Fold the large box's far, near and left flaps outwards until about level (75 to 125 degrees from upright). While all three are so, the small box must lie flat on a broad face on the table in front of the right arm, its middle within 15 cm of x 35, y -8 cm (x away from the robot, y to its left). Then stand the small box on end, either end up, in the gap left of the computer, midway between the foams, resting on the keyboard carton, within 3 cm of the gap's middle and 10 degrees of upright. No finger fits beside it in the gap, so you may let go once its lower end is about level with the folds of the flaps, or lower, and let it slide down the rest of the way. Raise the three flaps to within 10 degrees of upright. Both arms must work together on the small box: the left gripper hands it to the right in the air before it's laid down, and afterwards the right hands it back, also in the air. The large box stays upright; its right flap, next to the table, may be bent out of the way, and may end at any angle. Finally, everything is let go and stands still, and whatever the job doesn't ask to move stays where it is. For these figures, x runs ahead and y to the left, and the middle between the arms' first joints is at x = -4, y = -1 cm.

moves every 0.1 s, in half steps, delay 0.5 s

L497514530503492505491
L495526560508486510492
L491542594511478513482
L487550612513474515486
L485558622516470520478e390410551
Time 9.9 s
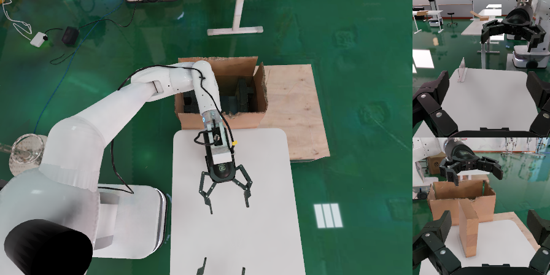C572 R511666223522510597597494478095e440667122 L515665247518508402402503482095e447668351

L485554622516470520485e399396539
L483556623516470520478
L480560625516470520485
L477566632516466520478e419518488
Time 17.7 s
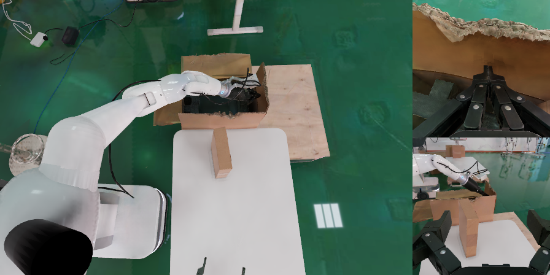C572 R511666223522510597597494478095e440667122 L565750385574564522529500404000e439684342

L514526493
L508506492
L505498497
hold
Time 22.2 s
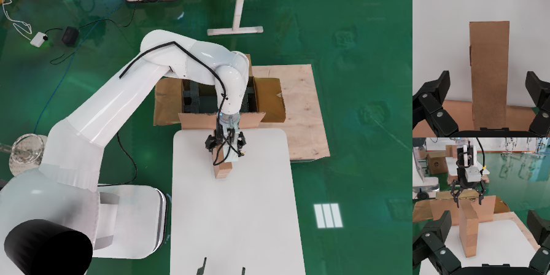C572 R511666223522510597597494478095e440667122 L516719305503598480401500488093e468623346

L498516502498498502500
L497518503
L498514502e493490505
L498514502e493486503
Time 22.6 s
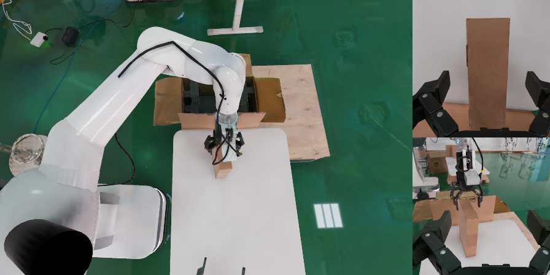C572 R511666223522510597597494478095e440667122 L515723306503598478401500487093e467622348

L502510500
L500512498
L498516498
L498518502
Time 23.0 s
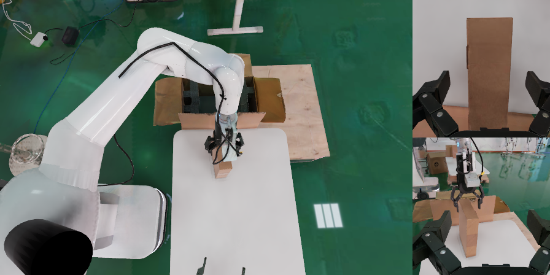C572 R511666223522510597597494478095e440667122 L515726306503597477401500486093e466623348

L499518504
L497518503
L498518502
L498512502e496494501
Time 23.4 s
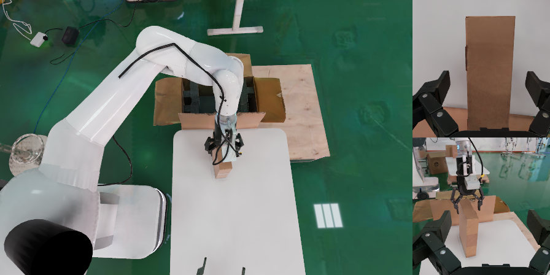C572 R511666223522510597597494478095e440667122 L515728306503597477401500486093e466622348

L500506502e496492501
hold
hold
hold
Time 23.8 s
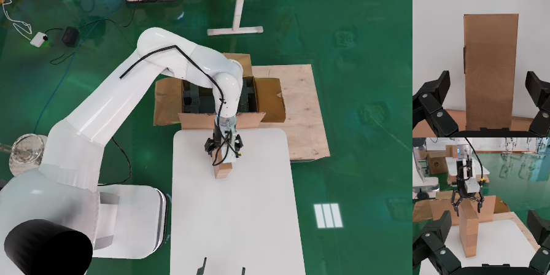C572 R511666223522510597597494478095e440667122 L515731306503597477401500486093e466624348

hold
L500500500498500500460
L500500500498500500460
L500500500500498500460
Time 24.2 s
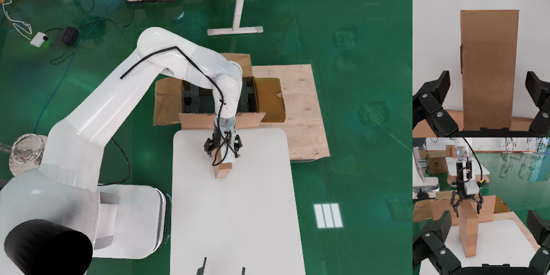C572 R511666223522510597597494478095e440667122 L515732306503597477401499486093e466623348

L500500500500500500460
L500500502500502500460
L498502500500500500460
L498502500500500500460
L498502500500500500460
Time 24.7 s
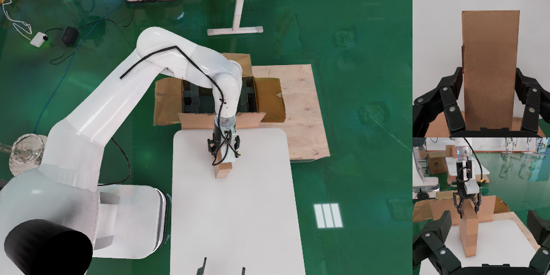C572 R511666223522510597597494478095e440667122 L515732306503597476401500485059e466623349

L500502500500500500460
R496512501503502505500 L499474496496496501490
R490522500508504512500 L498446491491490502490
R484536498512506519500 L497438477479476503490
